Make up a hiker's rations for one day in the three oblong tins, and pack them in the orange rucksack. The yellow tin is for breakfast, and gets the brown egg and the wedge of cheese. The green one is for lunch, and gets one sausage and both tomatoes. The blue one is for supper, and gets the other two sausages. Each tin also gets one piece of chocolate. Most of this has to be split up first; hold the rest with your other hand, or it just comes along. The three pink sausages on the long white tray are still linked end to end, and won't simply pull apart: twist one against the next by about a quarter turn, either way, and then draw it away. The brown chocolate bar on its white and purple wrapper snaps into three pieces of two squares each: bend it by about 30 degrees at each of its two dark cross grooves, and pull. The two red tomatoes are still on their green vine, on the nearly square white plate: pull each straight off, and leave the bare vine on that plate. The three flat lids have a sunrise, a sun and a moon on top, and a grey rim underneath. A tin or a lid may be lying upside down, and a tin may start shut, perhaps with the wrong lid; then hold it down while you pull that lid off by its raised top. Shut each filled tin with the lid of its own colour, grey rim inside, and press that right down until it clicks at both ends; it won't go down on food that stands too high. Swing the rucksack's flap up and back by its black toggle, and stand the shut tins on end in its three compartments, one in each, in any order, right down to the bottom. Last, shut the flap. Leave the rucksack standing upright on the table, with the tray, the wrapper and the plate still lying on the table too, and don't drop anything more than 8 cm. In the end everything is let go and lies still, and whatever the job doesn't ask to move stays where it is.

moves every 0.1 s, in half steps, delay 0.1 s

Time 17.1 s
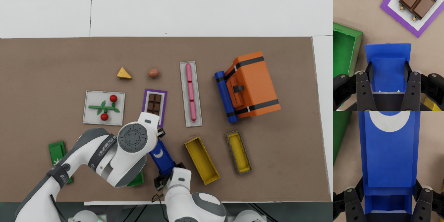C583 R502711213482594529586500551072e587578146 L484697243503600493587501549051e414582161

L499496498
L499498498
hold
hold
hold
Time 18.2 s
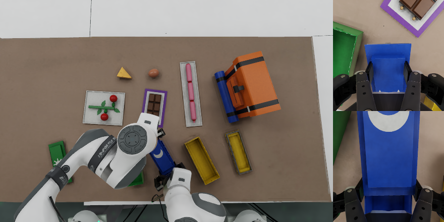C583 R502711213483594529586500550072e587578145 L484696242503600494587500550051e414582160

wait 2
R500500500503498501515 L481488512497502499490
R500500500503498501515 L462476527497506499490
R500498500503498501515 L439466539495512497490
R500496500503498501511 L424458543493518498490
R499494503 L419454543491520497490
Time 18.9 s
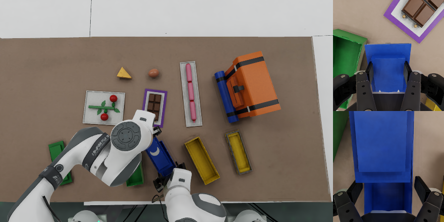C583 R502711212483594529586500551087e587578145 L479694246503600495588500548051e412581159

R500484500 L417456537491520497490
R501476497 L416462531490520495490
R503468495 L414466528490520495490
R506472498 L438476518491516497490
R511464496 L436482510491518497490
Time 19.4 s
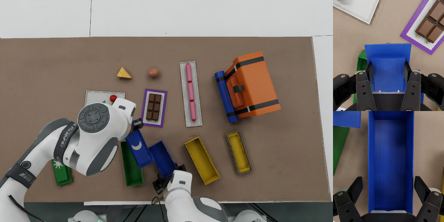C583 R502709211481594530587501550087e588578141 L463688253503600491592501540051e409580158

R515458493 L432486505491520497490
R515452489 L418488505490520495490
R514460491 L434490502492516494490
R514466491 L429498494492516494490
R515472493 L426508484492518496490
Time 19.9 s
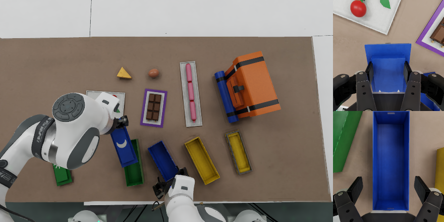C583 R503701209481593531587501550087e591578132 L449686255503599488595501531051e407580157

R515472493 L415516477491520497490
R511480496 L434512479492516496490
R508488499 L436520472492516496490
R506498500 L438530465492518496490
R506502500495496497500 L432542459492520496490
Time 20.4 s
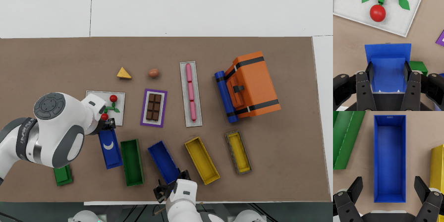C583 R504697208481593532587500550087e594578127 L437689253502599485597501523051e405579155

R506504500495496497500 L437556455494520496490
R504504501495496497500 L443566453494520496490
R503502501 L454568454494520496490
L471546467496514495490
L479540475499512496490
